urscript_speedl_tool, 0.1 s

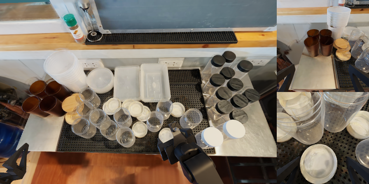R 95 545 87, -27 75 61, 91 -1 42, 83. L -403 415 37, 2 35 94, 100 2 -3, 99. Camera 576, -4 89 45, 100 4 0

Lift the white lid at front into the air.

speedl(in_tool([0.000, 0.000, 0.000, 0.00, 0.00, 0.00]), a=5) # right
rq_move(40) # right
speedl(in_tool([0.000, 0.000, 0.000, 0.00, 0.00, 0.00]), a=5) # left
rq_move(1) # left
